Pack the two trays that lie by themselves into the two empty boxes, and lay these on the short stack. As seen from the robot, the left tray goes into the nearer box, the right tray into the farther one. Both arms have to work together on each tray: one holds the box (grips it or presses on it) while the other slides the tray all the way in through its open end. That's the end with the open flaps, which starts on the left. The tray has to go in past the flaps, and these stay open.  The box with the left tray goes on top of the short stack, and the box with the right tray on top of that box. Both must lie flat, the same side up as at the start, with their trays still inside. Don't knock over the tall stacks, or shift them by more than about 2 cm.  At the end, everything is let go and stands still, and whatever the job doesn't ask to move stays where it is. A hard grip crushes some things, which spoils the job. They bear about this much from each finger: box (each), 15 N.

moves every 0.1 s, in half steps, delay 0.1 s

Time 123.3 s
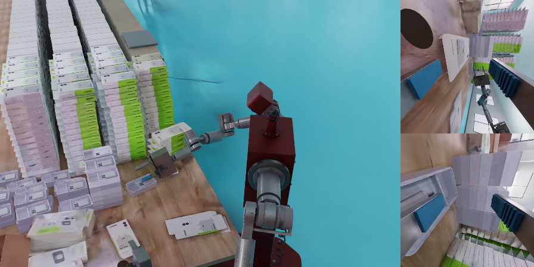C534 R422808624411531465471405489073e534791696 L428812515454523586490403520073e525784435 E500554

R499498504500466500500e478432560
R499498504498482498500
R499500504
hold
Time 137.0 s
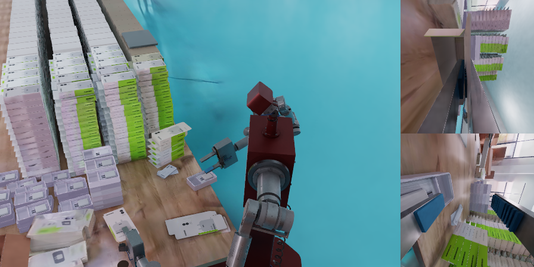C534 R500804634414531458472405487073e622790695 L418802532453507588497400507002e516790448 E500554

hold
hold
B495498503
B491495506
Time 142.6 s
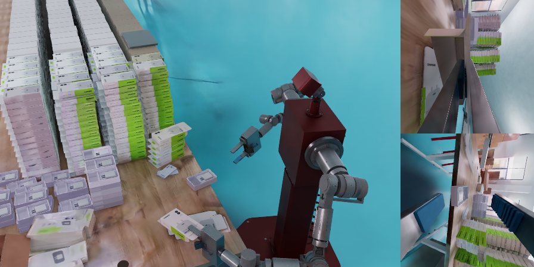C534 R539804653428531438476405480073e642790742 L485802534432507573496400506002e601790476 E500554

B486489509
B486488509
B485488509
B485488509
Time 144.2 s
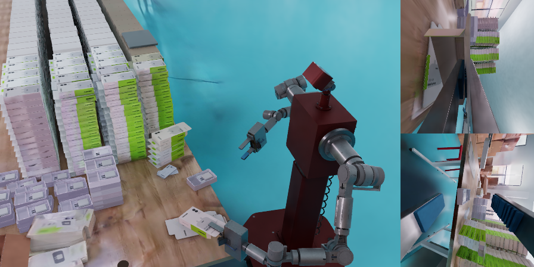C534 R550804661433531433478405478073e645790758 L506802538427507567495400506002e626790490 E500554

B485488509
B486488510
B486488510
B486489510
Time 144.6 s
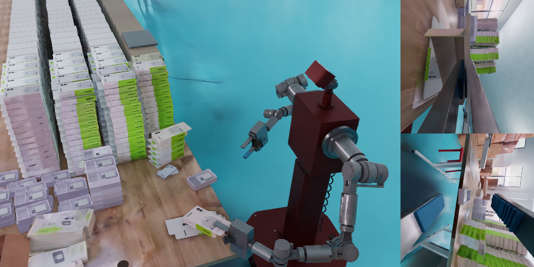C534 R553804663434531431478405478073e646790762 L511802539425507566495400505002e632790493 E500554

B486489509
B486489509
B486489509
B485489510
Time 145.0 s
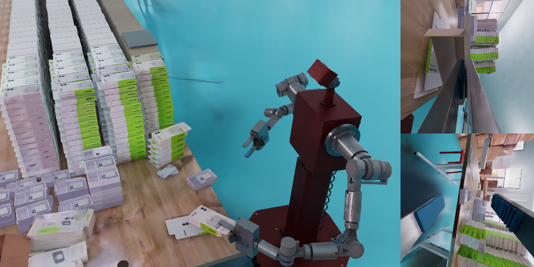C534 R555804665435531430479405478073e646790766 L516802540424507565495400505002e637790497 E500554

B485489510
B485489510
B486489510
B486489509
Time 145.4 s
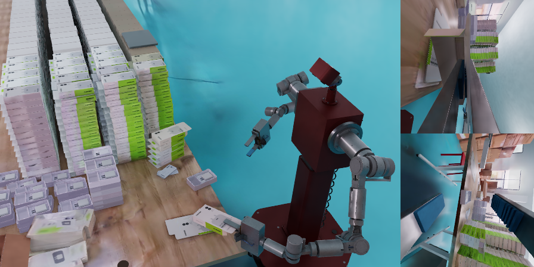C534 R558804667437531429479405477073e647790770 L522802542423507563495400505002e644790501 E500554

B486489509
B486489510
B486489510
B486489510
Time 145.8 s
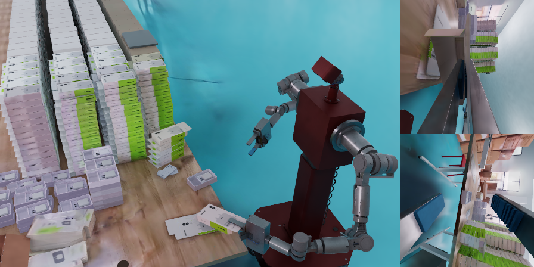C534 R561804670438531428480405477073e647790774 L527802543421507561495400505002e650790505 E500554

B485489509
B485489509
B485489509
B486488509
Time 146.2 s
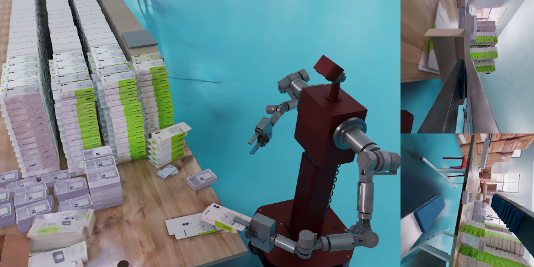C534 R563804672440531426480405476073e648790778 L532802545420507560495400505002e656790509 E500554

B486488510
B486489510
B486489510
B485489510
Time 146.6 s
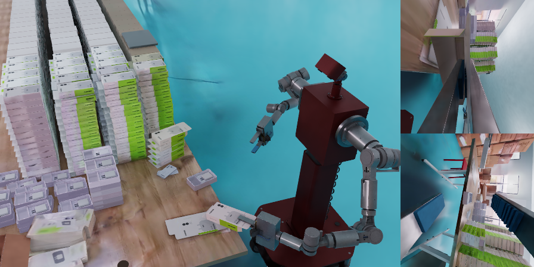C534 R565804674441531425480405476073e648790783 L537802547419507558495400505002e661790513 E500554

B485489509
B485489509
B486489509
B486489510
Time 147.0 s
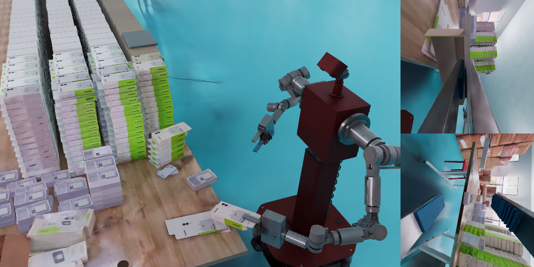C534 R568804677443531424481405476073e648790787 L542802549418507557494400505002e667790518 E500554

B486489510
B486489509
B485489509
B489492507
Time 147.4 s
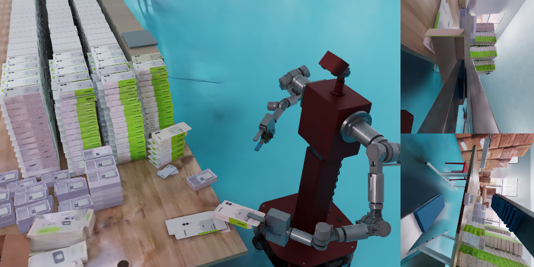C534 R570804679444531423481405475073e648790790 L547802551417507555494400505002e672790522 E500554

B493494504
hold
hold
hold
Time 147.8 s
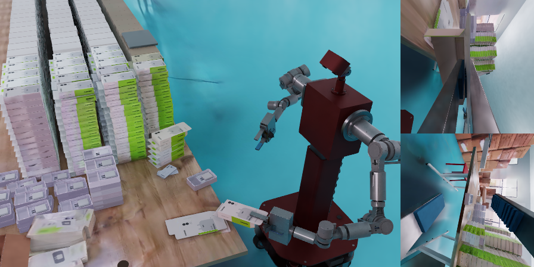C534 R571804681445531422482405475073e649790793 L549802552416507554494400505002e675790525 E500554

hold
R497502501500502500500e503500497
R492510503500504496500e504502495
R485522507499504491500e498506493
R475534510499506487500e495510490
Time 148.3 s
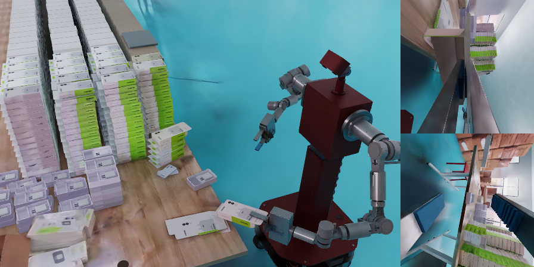C534 R570806681445532423479405475073e649791792 L549802552416507554494400505002e675790525 E500554

R469544514498508482500e492514486
R464552516497510480500e491516484
R459560517495512474500e491518479
R457564518494514472500e488522476
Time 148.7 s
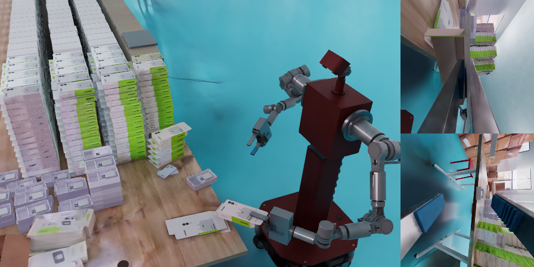C534 R563817685445539426464409478073e647794789 L549802552416507554494400505002e675790525 E500554

R456568520490516469500e486522475
R456572520487516465500e483524472
R458572516486516463500e480524467
R461572513483516461500e477526464
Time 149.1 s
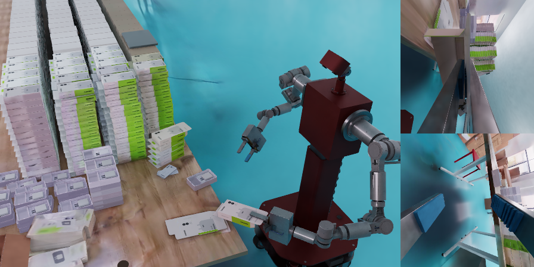C534 R554833689447548430440420491073e644799783 L549802552416507554494400505002e675790525 E500554

R464568510477518459500e477524464
R467560502474518456500e474524460
R470556495470518455500e469524456
R471546487465518457500e469522456
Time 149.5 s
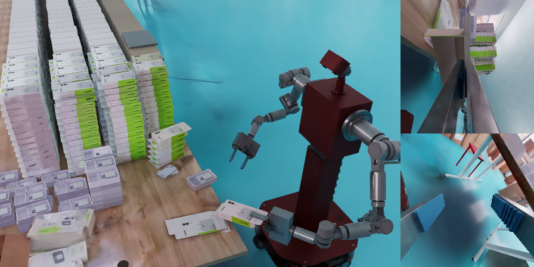C534 R546848691454552428418444512073e638805774 L549802552416507554494400505002e675790525 E500554

R471538480461518455500e466520453
R474528473459518457500e465518451
R477518466454518457500e463516450
R476508461452516456500e462514449
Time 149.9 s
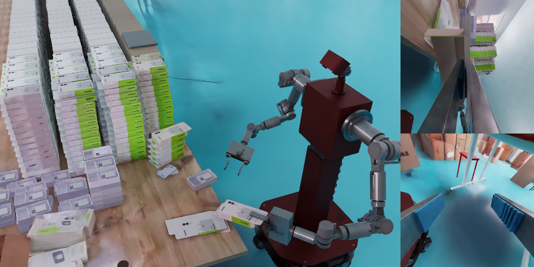C534 R541856687459545421409477533073e632809766 L549802552416507554494400505002e675790525 E500554

R472498460450516457500e460510447
R471490457446516461500e460508447
R474482456446516462500e462504447
R471476457448518463500e464500448
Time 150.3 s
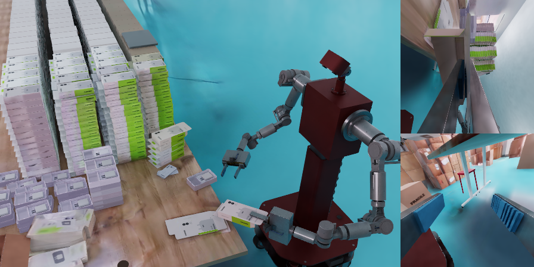C534 R535857678460523411415528545073e622811753 L549802552416507554494400505002e675790525 E500554

R471472459447518465500e464498448
R471470463446516467500e462494447
R472472466448516468500e462492449
R475472469450518468500e467490451
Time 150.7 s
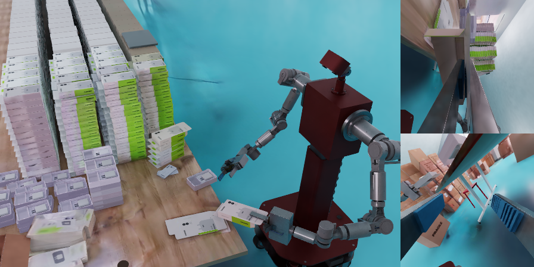C534 R529852669451499413434566536073e614811742 L549802552416507554494400505002e675790525 E500554

R478474473452518469500e469488452
R481478476456516470500e468486456
R483480477459516472500e469484458
R490484477462514475500e472484460
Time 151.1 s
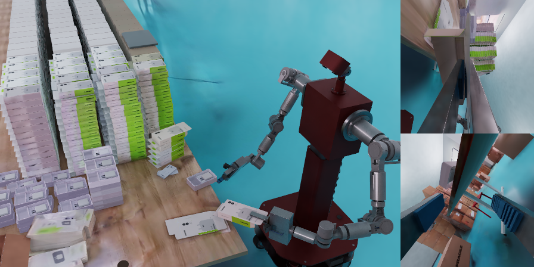C534 R525848664438483424456588516073e607808731 L549802552416507554494400505002e675790525 E500554

R495488479466514477500e472484462
R495492485470514478500e484484464
R502496484472512477500e481482465
R503496486475512480500e483482466
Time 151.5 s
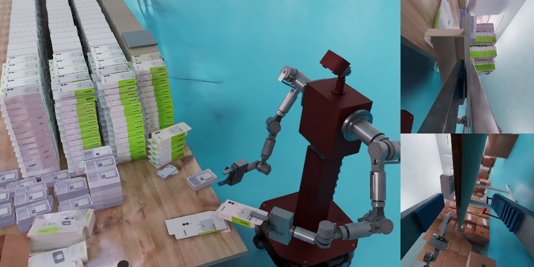C534 R524846660427479436475597497073e602805724 L549802552416507554494400505002e675790525 E500554

R507498488481510482500e487482465
R509500486485508484500e479482475
R509500488486506486500e486484482
R507498492489506489500e494490483
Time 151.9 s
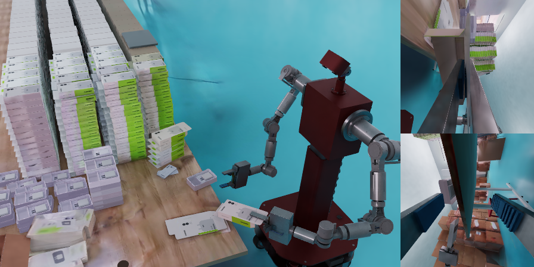C534 R526846657420481443487598485073e598801718 L549802552416507554494400505002e675790525 E500554

R507500494493504491500e488488487
R507502494495502492500e493492491
R501496496e498494495
Re503500499
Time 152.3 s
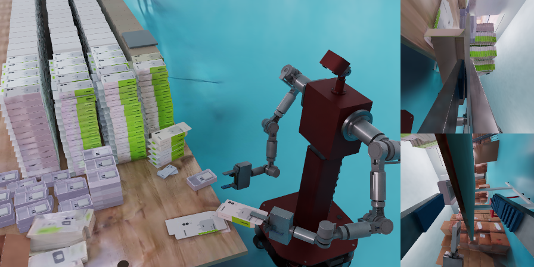C534 R527846656417483447493598479073e597799715 L549802552416507554494400505002e675790525 E500554

hold
hold
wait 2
R499496497500498500500 L494498511499496497500
R499492497502494501500 L488494521498492495500
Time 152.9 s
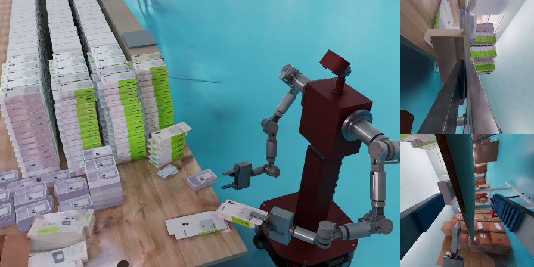C534 R527846656417483448494598479073e596799715 L549802552416507554494400505002e675790525 E500554

R497488497504494501500 L487494523496490494500
R495490496503494499500 L485496522496490494500
R497490497503492499500e463490531 L484494524495490496500
R496492499e476498534 L492498514497496497500
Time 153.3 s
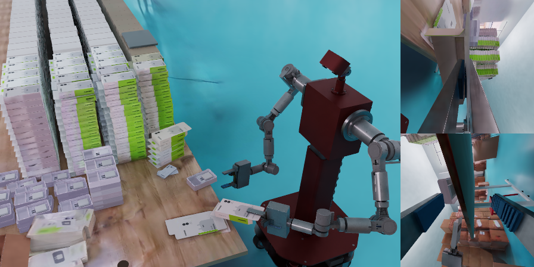C534 R527844655419485443495598480073e589795716 L546801557412513547489401506002e677786521 E500554

R496492500500496500500 L493500512496496499500
R497490497502494501500 L488498519497490497500
R497490497504494500500 L488500525497490497500
R497488497504494500500 L485498522496490499500e461434468
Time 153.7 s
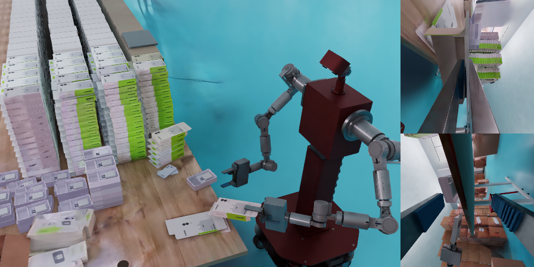C534 R526842654422486440496598482073e584794720 L543801561410516541486401507002e674778515 E500554

R495488496502494501500 L485498522499492497500
R495490496502494501500 L486498520501490498500
R497490497503492499500e477486515 L487500523498490499500
R497488497503492499500e477484517 L485500522499490497500
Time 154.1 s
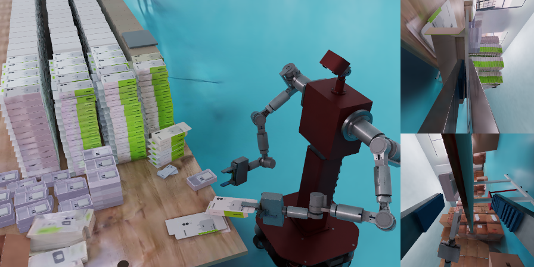C534 R526840653425487435497599484073e579790721 L540801565407517534484401507002e666768511 E500554

R494490498504494501500 L484498524499492497500
R495490496504494501500 L485498522500490500500
R497490497503494499500 L486500525502490501500
R496488499502492501500 L486502525500490500500
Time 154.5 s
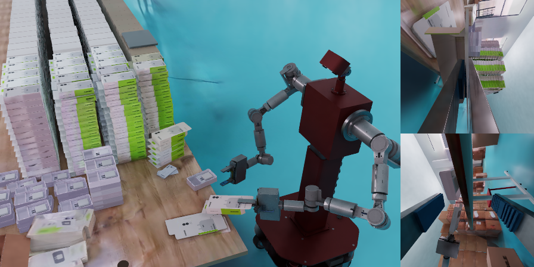C534 R525838653428489431498599485074e574787724 L537800570405518527484402507002e659767513 E500554

R496488499504492501500 L487502523500490500500
R495490496504494500500 L484502524502490501500
R495488496502494501500 L485504522500490500500e488538532
R497488497502494501500e483488521 L487504523502490501500e493546536
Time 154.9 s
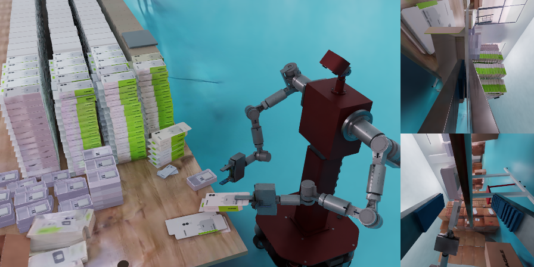C534 R524836652432490427499599488074e570783725 L534801575403517520484402506002e655773519 E500554

R497490497503492499500e482488525 L488506525504490501500
R495490496503492499500 L487504523501490503500
R495490496504494501500 L485504522499490502500
R497488497502494501500 L484504524499490502500e500552551
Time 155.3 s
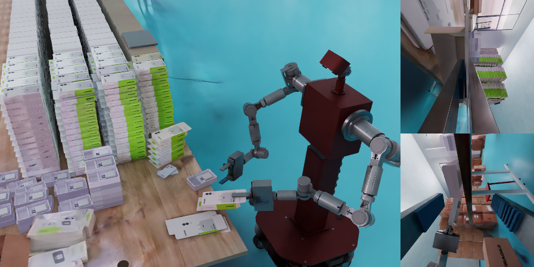C534 R524834651436492424499599490074e567780728 L531802579402516513484401503002e652780526 E500554

R497490497503494499500 L486504525500492504500e509562561
R497490497504494500500e486488527 L488508521503490503500
R497488497504492501500e487490534 L487506523501490503500
R494490500502492501500 L486504525500490504500e504546568
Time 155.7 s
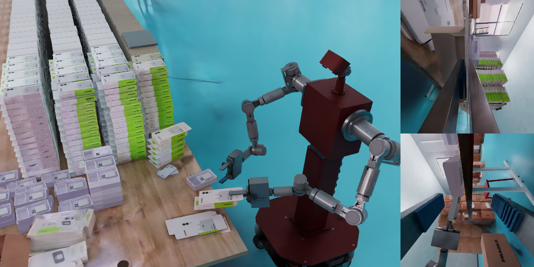C534 R523833650440494420500600493074e564777731 L528803584401514506486401503002e652790537 E500554

R497490497503494499500 L485504522500490504500e510548574
R499494497 L493506512504494501500
R496492499502496501500e496498526 L493506512501494503500
R497492497502494501500e494496534 L488506519500492506500
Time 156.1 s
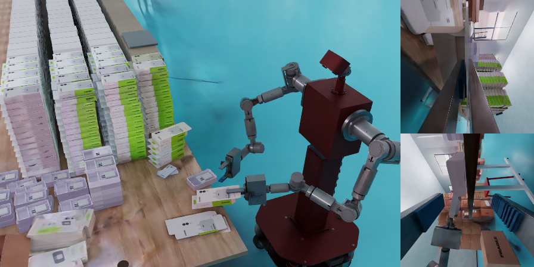C534 R523830650444496417500600494074e561774734 L525804588401511499489401501002e652799551 E500554

R496492499502494501500 L487506523500492506500e506526569
R498492499503494499500 L488504519500492504500e507522567
R499492497503494499500 L491506518501492503500
R497492497e499500532 L490504515500494504500
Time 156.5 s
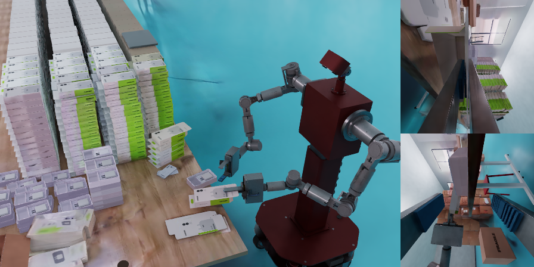C534 R522829649448497415500600496074e560773739 L523806592401507493493400501002e653803562 E500554

R498494499502498501500e503508537 L493502512
R497496501502498501500 L495504509499496504500
R498496499500496500500 L495506509499494504500
R499494497 L496504511499496504500
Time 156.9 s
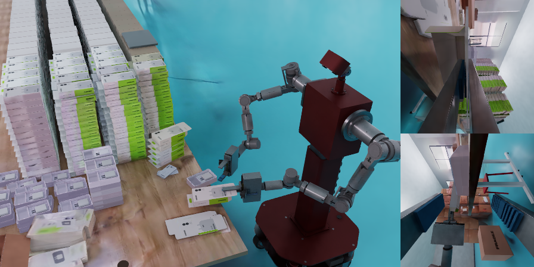C534 R522828649450498414500600497074e560773743 L521807595401504489496400501002e652804569 E500554

R498494499502498501500e505506532 L495502509499496504500
R498496499e507510539 L495502509499496504500
R497496501500498500500 L495502507501496503500
L495502507501496503500e487492506
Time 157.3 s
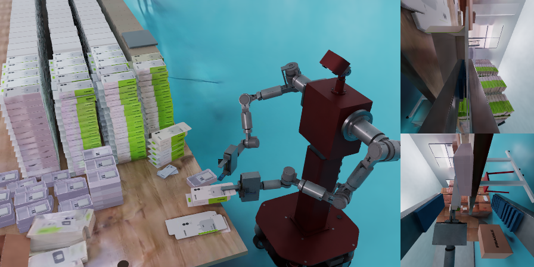C534 R521827648451498413500600498074e560773748 L520808597401502486498400501002e652804575 E500554

R500496500502498501500 L496502505e487492501
R501496498e509508527 L496502505497498503500
Re513514533 L496502505
R499500502501498498500 L498500506499498502500
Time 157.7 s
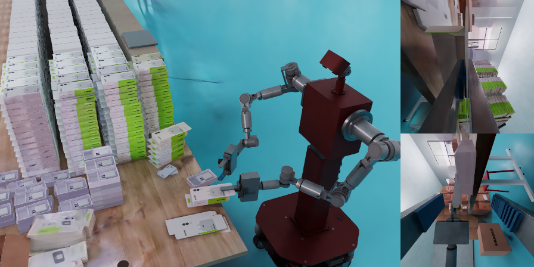C534 R522826648453499412500600498074e561774750 L520809598401500484500400501002e650803576 E500554

L498500506
R498498499 L496500505501498503500
R498498499502498501500e511510521 L496500505
R498496499e513512527 L498500506499498504500
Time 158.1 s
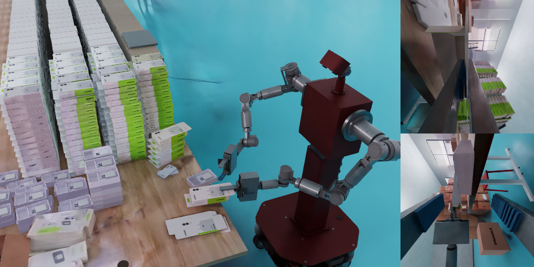C534 R522827648453500412501600499074e561775752 L519810599402499483501400501002e649802579 E500554

R500496500 L498502506
R501498498500498500500 L496502505499498502500e485490505
L497500503e486490503
Re508506512
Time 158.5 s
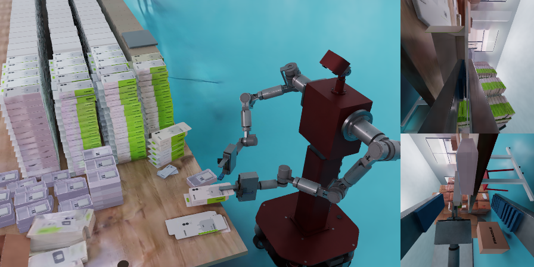C534 R521825648455500411500600500074e563776755 L518810600402497481503400501002e647801580 E500554

Re508508512
hold
hold
hold
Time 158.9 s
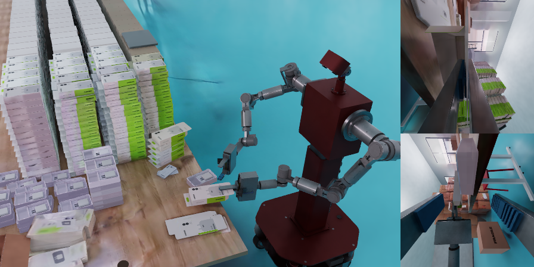C534 R521825647455500411500600499074e564777756 L518810600402497481503400501002e647801580 E500554

hold
hold
hold
R489498496500500500486 L497510501
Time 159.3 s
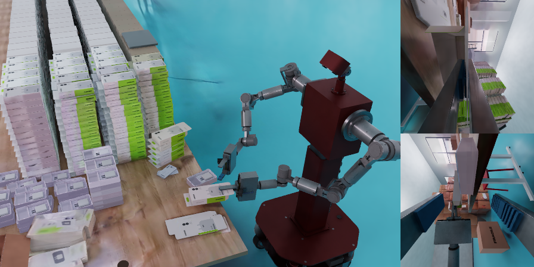C534 R521826647455500411500600500074e564777756 L518810600402497481503400501002e647801580 E500554

R478496490500500500486 L497522503
R478496485500498500495 L497524503
R482498487 L497518503
R479496488500500500487e508512495 L497516501
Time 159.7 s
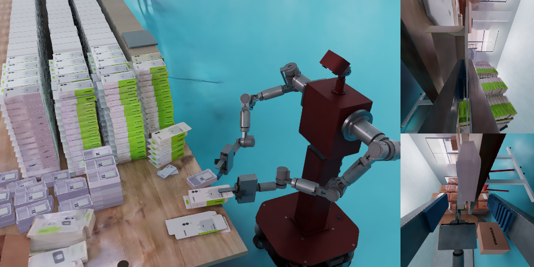C534 R517825646455500411500600499061e563777754 L518815600402497481503400501002e645800582 E500554

R478498485500500500487e511516494 L498518499
R479500483500500500495 L500518500
R489500489 L500508500
R490500494500500500493 L500508500
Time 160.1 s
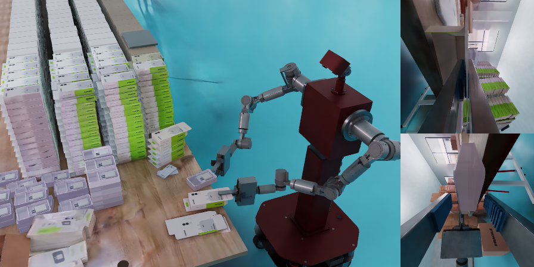C534 R512825643455500411500600500049e564779751 L517819600402497481503400501002e644799583 E500554

R485500490500500500493 L499510502
R490498492500500500489 L499510502
R499498497500500500490e510512508 L500506500
R500500500500500500484e510512508 L500502500499502502510
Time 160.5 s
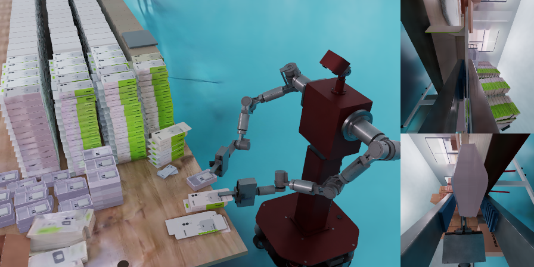C534 R510825641455500411501600499038e564779749 L517820601402497481503400501002e643798584 E500554

R500500500500500500487 L500500500500502500510
R500500500500500500495
R500498500500500500495
R500498500500500500495
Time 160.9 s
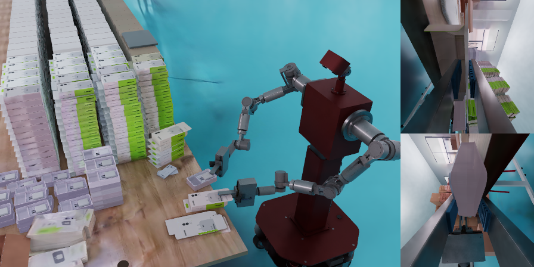C534 R511825641455500410500600500028e565780750 L517820601402497482503400501011e643798584 E500554

R500500500500500500505
L500500500500500500508
L500500500500500500508
L512500502500500500505
L524500505
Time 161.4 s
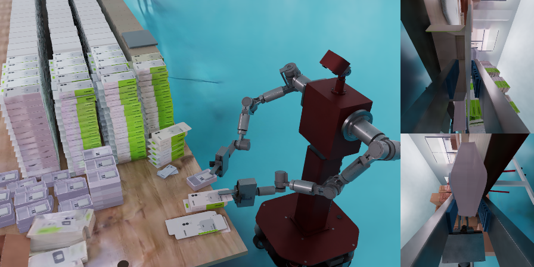C534 R511825641456500410500600500027e565780750 L518820601402497482503400501020e644798584 E500554

L528500506
Re508510507 L528502506
Re510510508 L528502506
L516502504
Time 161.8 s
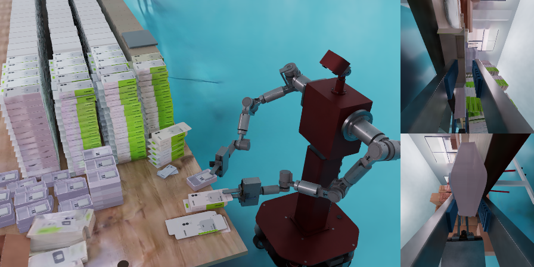C534 R511825641456500410500600500027e566781751 L522820602402497482503400501022e648802582 E500554

R500496500 L516502504
R500494500 L524500505
R500494500 L528502506
R500492500 L528502506e533516508
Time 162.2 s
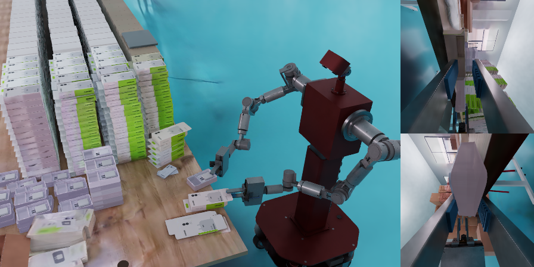C534 R511825641456500410500600500027e566781751 L528820603402496482503400501022e653804582 E500554

R499492502 L528502506e534514511
R497494501e509508510 L528504506
R511496500499504502500e516516515 L520492499500500500528
R523496500499508502500 L514484492500500500528
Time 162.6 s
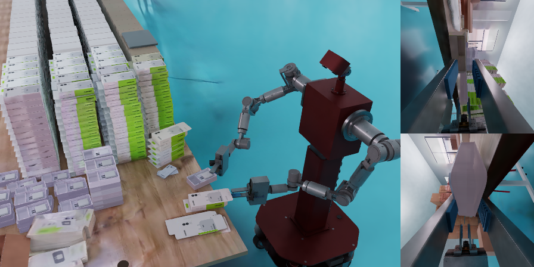C534 R511823641456500410501600499027e566781752 L533821604402497482503400501022e659807582 E500554

R525500501500508500500 L512482490500500500507
R525500503498508499500 L512484490
R525498501498508499500 L512484490
R523500500500508500500 L512484490e523506500
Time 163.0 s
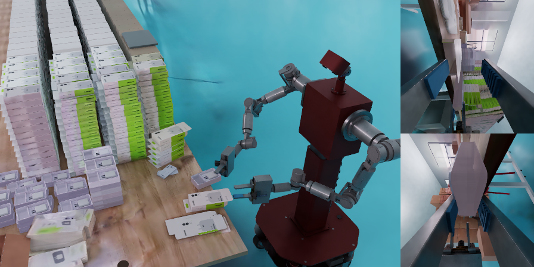C534 R517824641450499413499600499027e570785755 L536816602402496482504400502050e663809580 E500554

R521498502500508500500 L504482489500500500514e518506503
R521498502500508500500 L499480487500500500514
R521498502500506500500 L499478485
R521498502498506499500 L499478485
